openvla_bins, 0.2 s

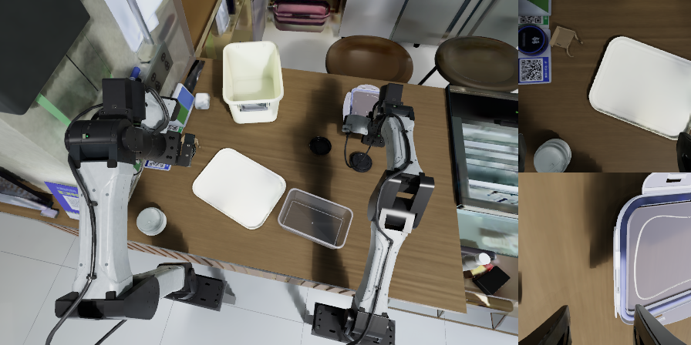R 369 -127 961, 11 6 99, 21 -98 4, 41. L -199 -59 653, 12 -5 99, 98 17 -11, 98. Camera 873, -4 -44 -90

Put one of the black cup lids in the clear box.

125 141 119 119 121 154 146 128 128 128 128 128 128 253
